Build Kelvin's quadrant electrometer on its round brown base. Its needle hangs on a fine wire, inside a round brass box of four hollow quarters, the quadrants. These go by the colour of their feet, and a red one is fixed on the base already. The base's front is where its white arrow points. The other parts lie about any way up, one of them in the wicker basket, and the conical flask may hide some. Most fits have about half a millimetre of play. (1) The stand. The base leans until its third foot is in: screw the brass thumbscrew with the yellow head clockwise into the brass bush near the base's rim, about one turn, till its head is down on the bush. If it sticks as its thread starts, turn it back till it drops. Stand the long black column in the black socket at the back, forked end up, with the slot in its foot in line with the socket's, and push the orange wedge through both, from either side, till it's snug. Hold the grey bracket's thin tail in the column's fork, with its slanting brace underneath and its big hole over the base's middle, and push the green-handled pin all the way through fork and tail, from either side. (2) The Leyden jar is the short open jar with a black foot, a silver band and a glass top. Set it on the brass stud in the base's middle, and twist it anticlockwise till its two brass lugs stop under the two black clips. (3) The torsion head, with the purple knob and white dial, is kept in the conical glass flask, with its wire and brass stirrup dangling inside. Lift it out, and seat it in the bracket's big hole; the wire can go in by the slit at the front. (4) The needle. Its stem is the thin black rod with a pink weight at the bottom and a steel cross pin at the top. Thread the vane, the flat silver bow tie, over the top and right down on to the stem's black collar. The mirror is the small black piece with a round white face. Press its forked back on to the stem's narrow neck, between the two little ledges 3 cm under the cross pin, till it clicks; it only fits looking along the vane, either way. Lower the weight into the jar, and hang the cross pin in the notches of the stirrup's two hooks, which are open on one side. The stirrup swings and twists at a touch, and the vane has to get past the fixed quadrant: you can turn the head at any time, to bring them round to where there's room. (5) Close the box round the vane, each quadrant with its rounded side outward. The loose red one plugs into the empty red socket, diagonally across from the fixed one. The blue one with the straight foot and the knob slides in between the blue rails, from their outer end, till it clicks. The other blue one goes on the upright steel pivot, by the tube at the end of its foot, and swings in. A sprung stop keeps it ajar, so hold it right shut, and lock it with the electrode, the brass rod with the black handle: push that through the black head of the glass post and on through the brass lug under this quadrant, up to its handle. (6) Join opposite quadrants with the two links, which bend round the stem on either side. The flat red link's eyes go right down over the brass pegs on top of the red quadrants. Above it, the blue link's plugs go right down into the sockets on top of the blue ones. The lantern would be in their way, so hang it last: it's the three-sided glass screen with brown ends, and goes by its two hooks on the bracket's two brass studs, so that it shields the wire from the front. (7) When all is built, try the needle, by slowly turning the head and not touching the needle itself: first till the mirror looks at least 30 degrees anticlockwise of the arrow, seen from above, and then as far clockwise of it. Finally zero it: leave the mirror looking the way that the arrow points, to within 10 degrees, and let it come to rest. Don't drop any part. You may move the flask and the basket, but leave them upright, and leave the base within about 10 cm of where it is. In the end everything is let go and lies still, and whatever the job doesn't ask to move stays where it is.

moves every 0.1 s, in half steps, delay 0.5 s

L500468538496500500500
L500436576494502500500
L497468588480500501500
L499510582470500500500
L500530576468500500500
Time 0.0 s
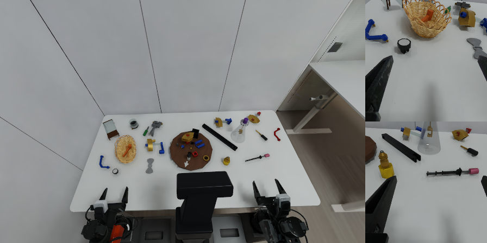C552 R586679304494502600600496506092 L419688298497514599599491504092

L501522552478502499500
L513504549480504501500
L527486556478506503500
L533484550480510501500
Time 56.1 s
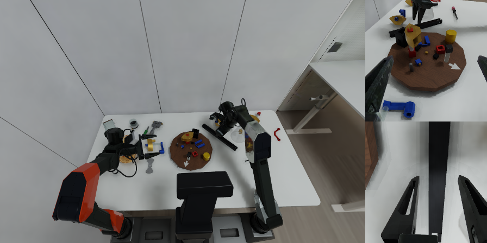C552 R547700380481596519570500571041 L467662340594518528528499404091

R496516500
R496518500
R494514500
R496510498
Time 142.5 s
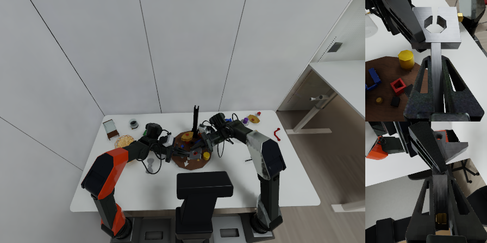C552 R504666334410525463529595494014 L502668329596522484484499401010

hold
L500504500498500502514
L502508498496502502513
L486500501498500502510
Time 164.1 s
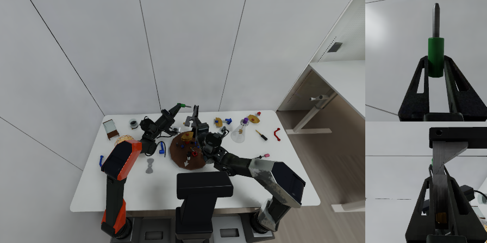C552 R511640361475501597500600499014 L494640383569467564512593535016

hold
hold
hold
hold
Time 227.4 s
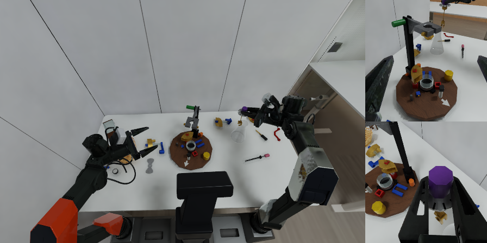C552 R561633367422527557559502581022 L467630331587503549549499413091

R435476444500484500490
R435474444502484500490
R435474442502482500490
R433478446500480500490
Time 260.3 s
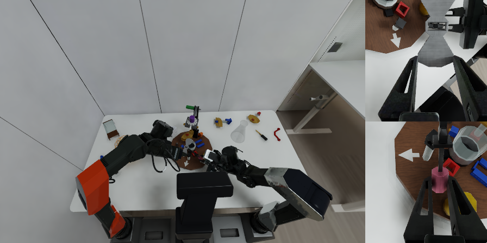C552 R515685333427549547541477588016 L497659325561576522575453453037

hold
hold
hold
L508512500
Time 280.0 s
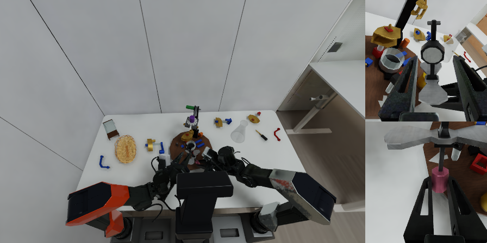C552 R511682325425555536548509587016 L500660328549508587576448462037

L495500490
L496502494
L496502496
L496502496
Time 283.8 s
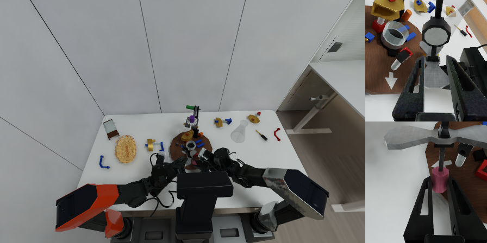C552 R507684325425555537548507587016 L499668327559526576574445462022

L509506513
L509508511
L509506511
L509506511
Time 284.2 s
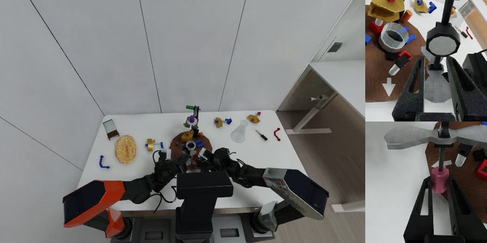C552 R507684325425555537548507587016 L501669331560527576573443463022

L507506510
L506506506
L504504502
L502504500500500500478
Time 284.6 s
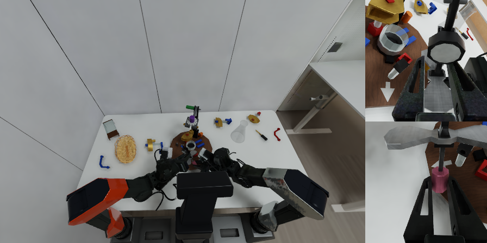C552 R507684325425555537548507587016 L502670333560527576573443463022

L502504500500500500478
L500506502500500502491
L500504502498498502495
L500504502498498502495
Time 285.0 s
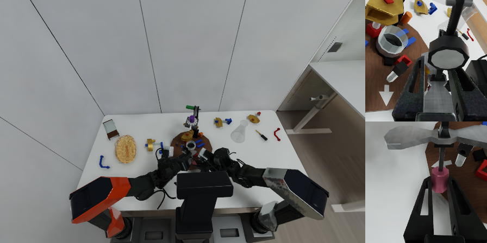C552 R507684325425555537548507587016 L503670334560527576573442463022

L500504502500500500495
L500502500
hold
hold
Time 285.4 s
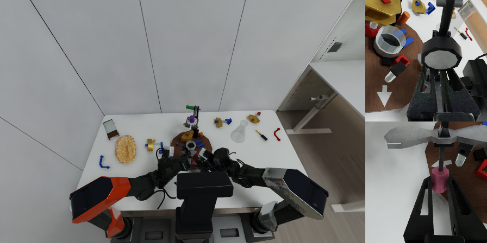C552 R507684325425555537548507587016 L504670334560526575572442462006

hold
R500502498502498500514
R502506498500498498510
R512496493500500498507
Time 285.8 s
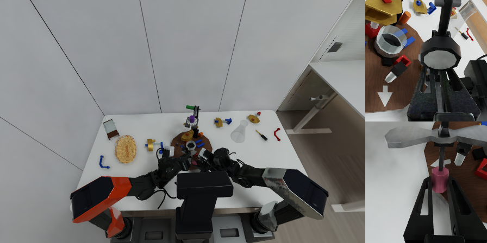C552 R508685325425555537549507587016 L504671334560527575573442463006

R525488489
R543470480
R557460475
R541466484
R520476497
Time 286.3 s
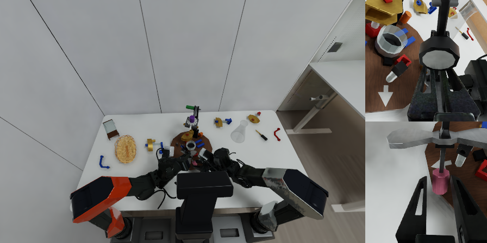C552 R508684325425555537548507587025 L504671334560527576573442463006

R508494500
R504502500
R504504500
R504504500
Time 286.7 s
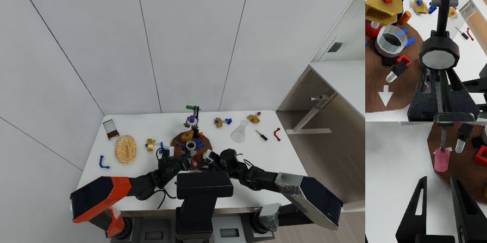C552 R514680321425556536548508587025 L504671334560527576573442463006

R504504500
R502502502
hold
hold
hold
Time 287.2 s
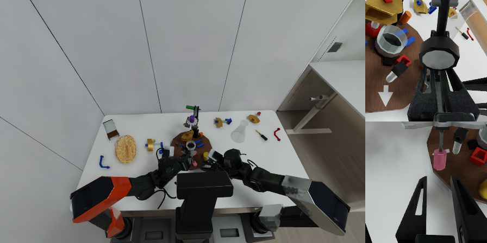C552 R516678321425554537548507587025 L504671334560527576573442463006

hold
R511478521507500510522 L504494506510508509495
R520458539515500521522 L509488511517516515495
R522464535513504517512 L505486512514510509495
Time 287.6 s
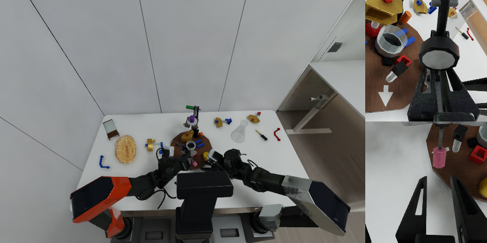C552 R516679321425555537548507587025 L504671334560527576573442463006

R526464538513504517523 L507484514516510509495
R528454544517502523522 L511482515521516513495
R524468537511504517512 L507486514514510507495
R526472538511506515524 L507486514514510509495
R526462544515502521523 L511484515519518515495
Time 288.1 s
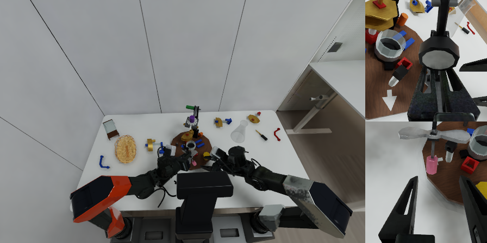C552 R518674325421547539547506588045 L504670335563526573574450454006

R533454554517504525515 L511480519523520517495
R535458558515506525505 L511482521523518517495
R524480539507506514500 L507488514512510509495
R524482539507504514500 L507492514512510509495
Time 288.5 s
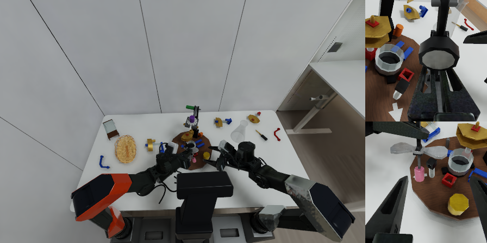C552 R522667331416533543547504588071 L506668336568523570572462442006

R524470541509500521500 L509492513519516515495
R520480537507504514500 L505492512513510511495
R511504523 L505498514514510509495
R502510506 L511502515521518513495
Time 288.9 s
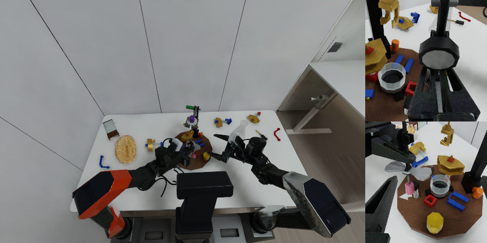C552 R527656339413513547547498588091 L509664339574521564567480428006

R500506502 L511516521525518513495
R500504500 L511522523527516512495
L503526526520512509495
L494522528510506507495
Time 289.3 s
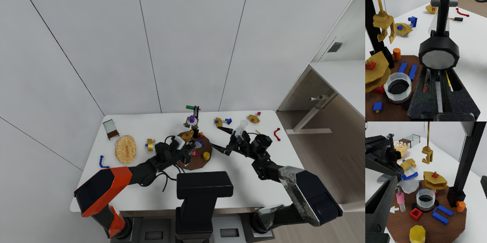C552 R531651345412501548548496588091 L510663341578521559561493421006

L491512526508502502495
L491502520
L491500518
L491500518
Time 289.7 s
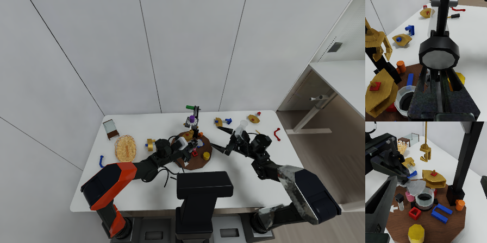C552 R531651346412501548548497587091 L513666344584518552550513414006

L493498516
L493498516
L493498514
L495500510
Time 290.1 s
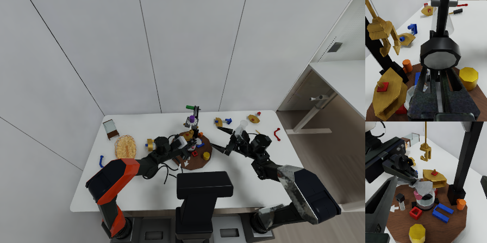C552 R531652346412501548548498588091 L512668347584518551548518414006

L500500504
hold
hold
hold
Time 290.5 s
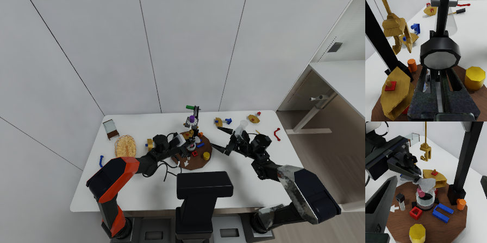C552 R531652346412501548548498588091 L510668350584517551548518414006

L500510502
L498524504502502496495
L496534504
L494542504500500498495
L496526502
L496514504494500496495
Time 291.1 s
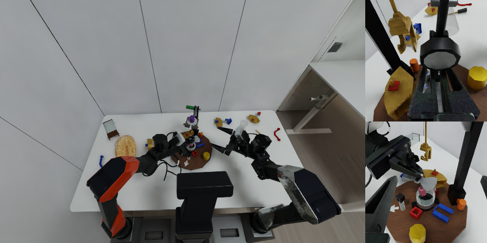C552 R531652346412501548548498588091 L510669351584517551548518414006

L494506508488500493495
L489502511486498493495
L489500513486498493495
L491498512486500493495
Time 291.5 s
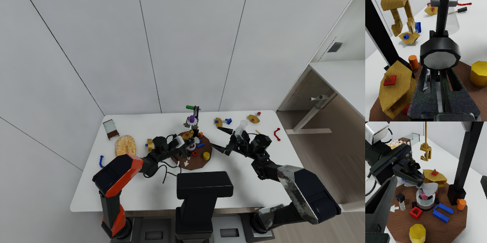C552 R531652346412501548548498588091 L510674352585514550548519414006

L491498512486500493495
L497500512488498499495
L501502512490498503495
L504498508494500502495
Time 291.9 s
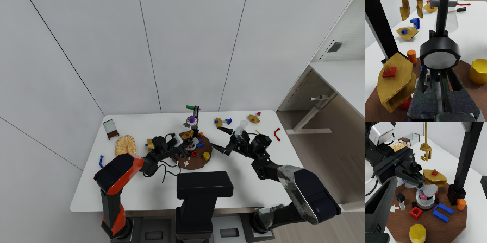C552 R531652346412501548548498588091 L508675353586515549548510413006

L502496504
hold
hold
hold
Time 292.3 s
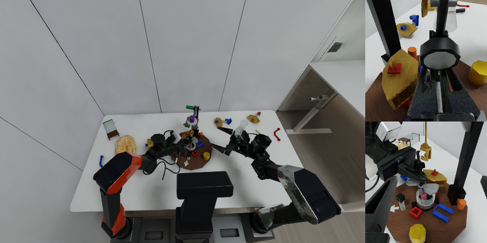C552 R531652346412501548548498588091 L507675354586516548548501413006

L494500500500498498495
L492498498502500496495
L498500498502500500495
L504502498
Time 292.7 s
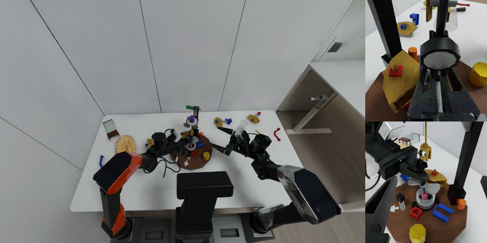C552 R531652346412501548548498588091 L508675355586518548549500413006

L504500498
hold
hold
hold
hold
